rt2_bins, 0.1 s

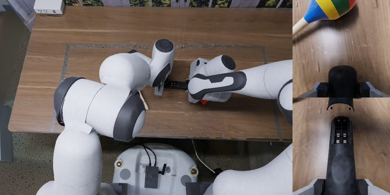R 514 -149 16, 5 40 -91, 99 -13 0, 40. L 532 -11 50, -3 0 -100, 99 -14 -3, 38. Camera 65 57 1065, 35 0 -94, -1 -100 0

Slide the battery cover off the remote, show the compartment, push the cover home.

0 128 128 128 128 128 128 139 127 127 126 128 128 128 146
